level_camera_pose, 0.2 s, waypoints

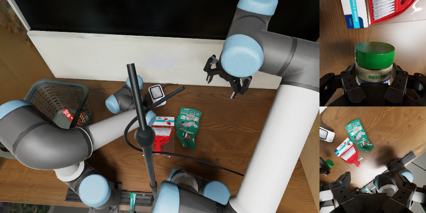R 210 505 412, 0 100 0, 72 0 -69, 85. L -152 950 577, -17 99 0, -15 -3 -99, 64. Camera 1081, 1 83 55, 100 -1 0
R553626353500600500572500431085 L462737394483599500485497401064

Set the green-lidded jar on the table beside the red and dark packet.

L462755394483598503479499402024
